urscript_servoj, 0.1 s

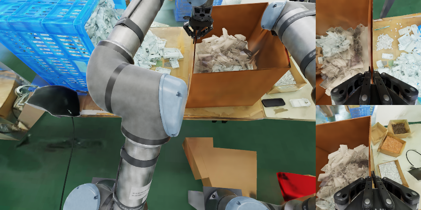R joints -98 -112 -80 -53 91 -3, 721 -480 273, 42 -3 -91, -8 -100 0, 5. L joints -108 -132 -41 -97 90 -193, 696 -113 261, -1 0 -100, 9 100 0, 5. Camera 74 2 754, 47 7 -88, 7 -100 -4
servoj([-1.7128, -1.9592, -1.4039, -0.9209, 1.5949, -0.0566]) # right
rq_move(240) # right
servoj([-1.8798, -2.3102, -0.7131, -1.6935, 1.5678, -3.3652]) # left
rq_move(240) # left

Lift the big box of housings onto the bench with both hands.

servoj([-1.7095, -1.9644, -1.4095, -0.9046, 1.5944, -0.0531]) # right
rq_move(254) # right
servoj([-1.8793, -2.3102, -0.7233, -1.6804, 1.5700, -3.3648]) # left
rq_move(255) # left
